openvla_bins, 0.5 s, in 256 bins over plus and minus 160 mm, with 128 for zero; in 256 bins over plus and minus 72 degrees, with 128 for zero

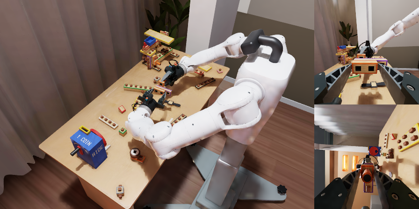R 30 -124 1344, -67 51 -53, -5 69 72, 30. L 9 -69 1296, 44 -65 62, 90 35 -28, 63. Camera 1036, 0 -70 -71

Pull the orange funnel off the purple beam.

130 124 131 128 127 128 0 127 129 128 128 128 128 68
